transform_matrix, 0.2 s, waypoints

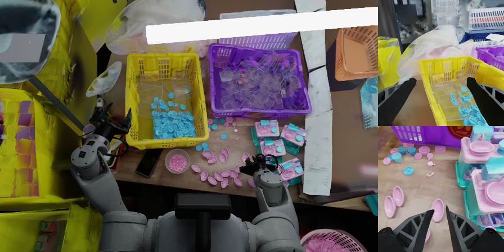R 337 -248 84, 66 7 -75, 9 -100 -1, 24. L 460 308 324, 94 -24 -24, -25 -97 -2, 82. Camera 16 27 1188, 39 1 -92, 3 -100 0
right matrix: 0.749 0.088 0.657 0.337 0.060 -0.996 0.066 -0.248 0.660 -0.010 -0.751 0.084; gripper: 0.024
left matrix: 0.230 -0.252 0.940 0.460 -0.081 -0.967 -0.240 0.308 0.970 -0.021 -0.243 0.324; gripper: 0.082

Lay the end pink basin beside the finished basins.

right matrix: 0.747 0.100 0.657 0.337 0.073 -0.995 0.069 -0.249 0.660 -0.004 -0.751 0.100
